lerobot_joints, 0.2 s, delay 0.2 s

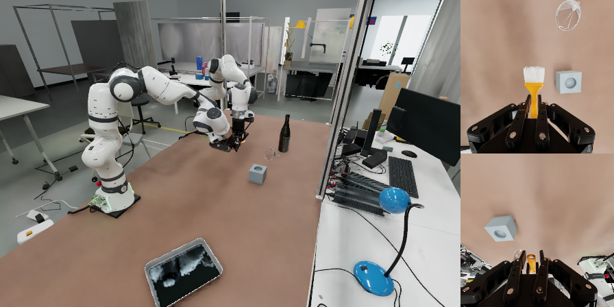R joints 27 13 17 -122 48 154 97, 451 -36 211, 4 57 -82, -100 7 0, 37. L joints -31 28 -22 -92 10 119 -141, 457 15 219, 0 -4 -100, 100 -6 0, 20. Camera 929 -1121 858, -36 79 -50, 91 42 0
{"right_j1.pos": 27.0, "right_j2.pos": 13.3, "right_j3.pos": 16.9, "right_j4.pos": -121.6, "right_j5.pos": 47.6, "right_j6.pos": 154.1, "right_j7.pos": 97.4, "right_grip.pos": 42, "left_j1.pos": -30.9, "left_j2.pos": 27.8, "left_j3.pos": -21.5, "left_j4.pos": -91.8, "left_j5.pos": 10.3, "left_j6.pos": 119.4, "left_j7.pos": -140.7, "left_grip.pos": 23}

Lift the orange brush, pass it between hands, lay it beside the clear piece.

{"right_j1.pos": 26.9, "right_j2.pos": 13.0, "right_j3.pos": 16.7, "right_j4.pos": -121.7, "right_j5.pos": 47.6, "right_j6.pos": 153.9, "right_j7.pos": 97.3, "right_grip.pos": 46, "left_j1.pos": -30.8, "left_j2.pos": 28.0, "left_j3.pos": -21.6, "left_j4.pos": -92.0, "left_j5.pos": 10.3, "left_j6.pos": 119.7, "left_j7.pos": -140.7, "left_grip.pos": 0}
